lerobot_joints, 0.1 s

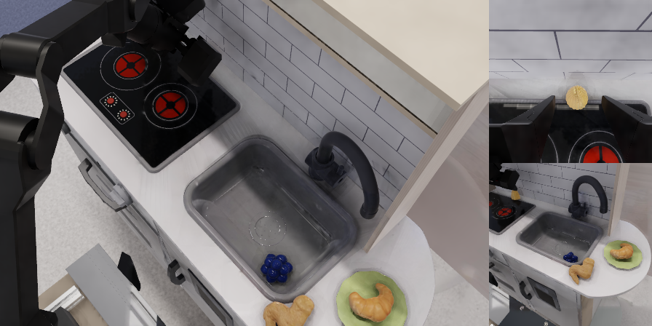R joints 35 128 99 -31 18 30, 474 267 116, 57 1 -82, 1 -100 -1, 54. Camera 159 -214 795, 31 34 -89, 74 -67 0
{"j1.pos": 35.0, "j2.pos": 128.5, "j3.pos": 99.3, "j4.pos": -31.2, "j5.pos": 18.2, "j6.pos": 29.9, "grip.pos": 62}

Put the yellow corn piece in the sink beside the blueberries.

{"j1.pos": 34.7, "j2.pos": 130.7, "j3.pos": 98.0, "j4.pos": -27.6, "j5.pos": 18.0, "j6.pos": 29.5, "grip.pos": 63}
